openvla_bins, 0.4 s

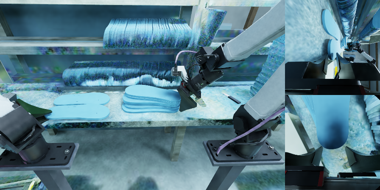R 177 32 630, -62 51 60, 33 -52 79, 86. L -377 76 566, 56 -25 79, 36 -79 -50, 28. Camera 407, 1 -83 -56

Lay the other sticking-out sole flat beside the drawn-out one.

129 127 128 128 128 128 254 114 128 126 128 129 128 84
